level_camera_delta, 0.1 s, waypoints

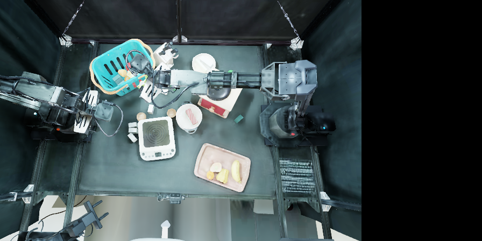R -150 702 340, -60 75 29, -48 -5 -88, 38. L -305 725 209, 25 97 -5, 19 0 98, 63. Camera 876, -1 96 27, 100 1 0

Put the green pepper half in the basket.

R481481527503498508462 L499501500500500500500
